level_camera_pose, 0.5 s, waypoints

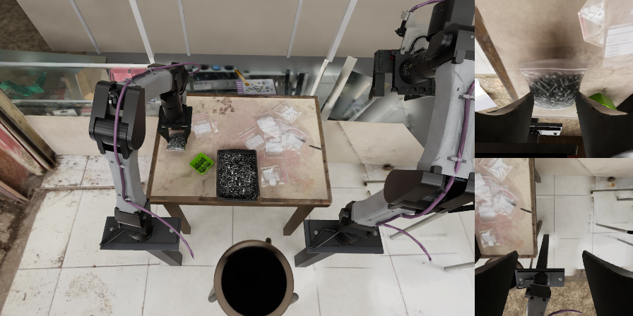R 386 548 459, 1 87 50, 100 -1 0, 87. L -189 829 494, -2 100 -8, 100 2 4, 55. Camera 868, 2 89 45, 100 -2 0
R596637365501587550600499500087 L453707373498600492600502504055

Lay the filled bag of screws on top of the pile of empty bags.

R596637365501586550600499500087 L453703376499600497600501505014
